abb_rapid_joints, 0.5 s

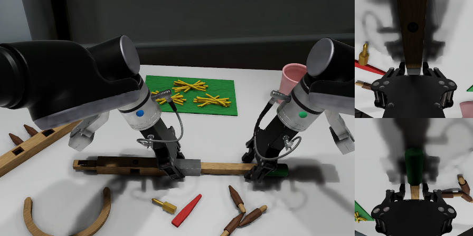R joints 89 24 -126 -56 -126 -12 -49, 524 -142 20, 2 33 -94, -100 5 0, 33. L joints -81 7 119 -44 127 -15 52, 525 -8 19, -2 -44 -90, 100 -4 0, 32. Camera 89 35 577, 71 -6 -71, -3 -100 5
T_ROB_R: MoveAbsJ [88.9,23.9,-125.5,-56.4,-126.2,-12.3,-48.8], vmax, fine, tool0;
T_ROB_R: g_MoveTo 32.9;
T_ROB_L: MoveAbsJ [-81.5,7.3,118.6,-43.7,126.9,-15.0,52.2], vmax, fine, tool0;
T_ROB_L: g_MoveTo 31.9;

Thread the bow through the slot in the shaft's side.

T_ROB_R: MoveAbsJ [88.9,23.6,-125.3,-56.1,-125.9,-11.9,-49.6], vmax, fine, tool0;
T_ROB_R: g_MoveTo 37.6;
T_ROB_L: MoveAbsJ [-81.7,7.4,118.3,-44.3,126.7,-15.1,51.8], vmax, fine, tool0;
T_ROB_L: g_MoveTo 29.8;
